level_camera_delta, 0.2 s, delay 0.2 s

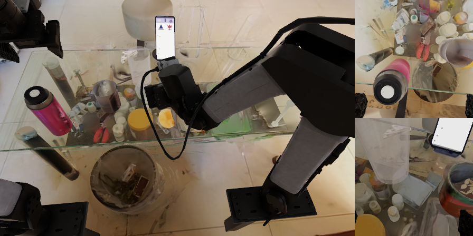R -27 487 452, -35 47 81, 92 0 39, 94. L -302 321 383, -5 96 26, 98 0 18, 94. Camera 572, 3 83 56, 100 -3 0

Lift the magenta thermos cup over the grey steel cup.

R565517459474504488501 L500500500500500500501
